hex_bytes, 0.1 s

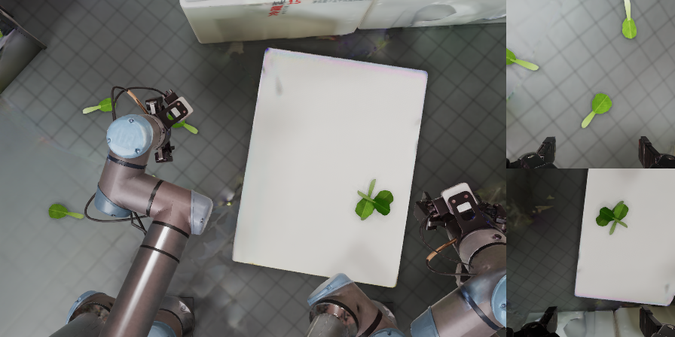R 341 917 -16, 2 89 46, -100 0 4, 87. L -253 1135 145, 1 99 17, -13 -17 98, 88. Camera 1340, -4 100 4, 100 4 0

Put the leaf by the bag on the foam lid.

8008008008008008000117DC8108E08467F891A000
